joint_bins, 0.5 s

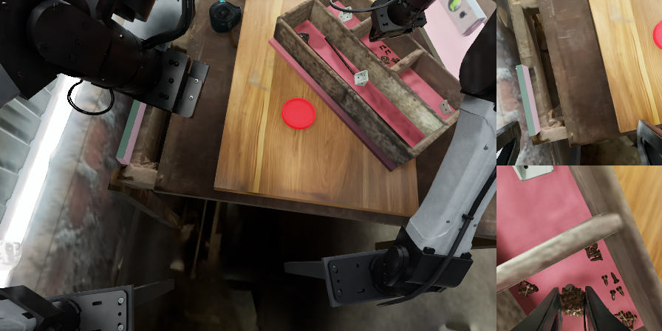R joints -15 136 112 -52 -4 -20, 503 -390 82, 25 0 -97, 9 -100 2, 19. L joints -36 88 77 -52 -5 -8, 307 64 240, 40 -19 -89, -45 -89 -2, 90. Camera 54 2 598, 31 -10 -95, -13 -99 6

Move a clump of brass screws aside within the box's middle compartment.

124 120 101 167 112 126 19 128 128 128 128 128 128 235
